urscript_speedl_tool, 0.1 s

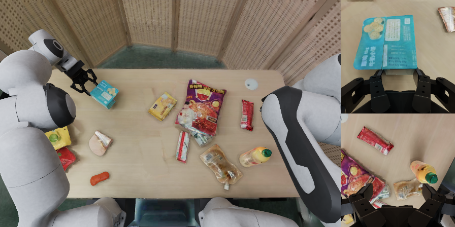R 348 615 211, 0 100 0, 36 0 -93, 85. L -408 861 471, 49 79 -38, -59 -3 -81, 48. Camera 924, 0 93 36, 100 0 0

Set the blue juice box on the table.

speedl(in_tool([0.000, 0.000, 0.000, 0.00, 0.00, 0.00]), a=5) # right
rq_move(0) # right
speedl(in_tool([0.166, -0.033, 0.112, -0.65, 0.00, 0.81]), a=5) # left
rq_move(165) # left
